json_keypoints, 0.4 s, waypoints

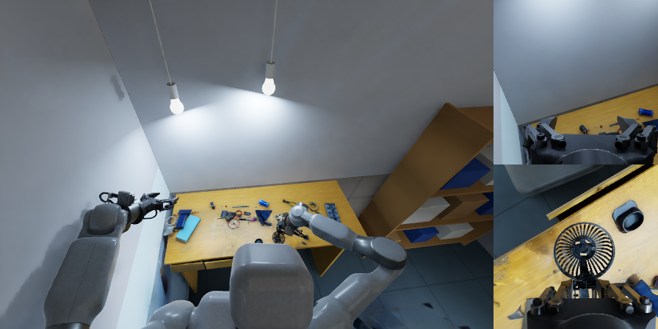R 491 -191 76, 22 14 -97, 34 92 21, 34. L 415 334 517, 78 -23 -59, -26 -97 3, 89. Camera -84 11 1212, 70 0 -71, 2 -100 1
{"right": {"points": [465.0, -207.2, 191.5, 482.3, -215.6, 70.0, 500.5, -166.0, 81.1]}, "left": {"points": [321.3, 361.3, 588.1, 400.5, 281.4, 519.1, 428.5, 387.1, 515.7]}}

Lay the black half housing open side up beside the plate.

{"right": {"points": [458.6, -209.4, 188.1, 494.0, -209.5, 71.5, 475.0, -171.3, 73.5]}}
